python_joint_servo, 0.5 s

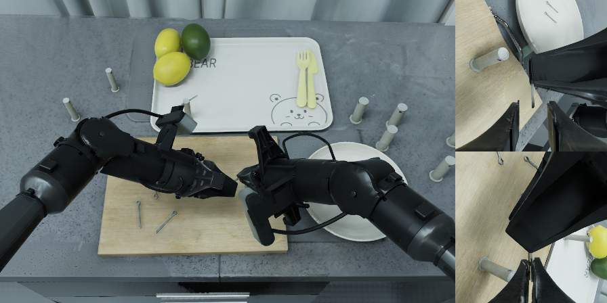R joints 36 86 -65 30 33 -115, 306 -7 123, 40 60 -70, 60 40 69, 2. L joints -20 90 -67 -57 60 29, 285 26 124, 5 -78 -62, -42 -58 69, 18. Camera 5 11 705, 51 2 -86, 3 -100 -1
right.servo_j([0.636, 1.500, -1.139, 0.517, 0.567, -2.000])
right.gripper.move(0.002)
left.servo_j([-0.342, 1.568, -1.170, -1.001, 1.044, 0.509])
left.gripper.move(0.018)

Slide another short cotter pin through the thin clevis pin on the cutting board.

right.gripper.move(0.000)
left.servo_j([-0.341, 1.568, -1.169, -1.001, 1.041, 0.509])
left.gripper.move(0.000)
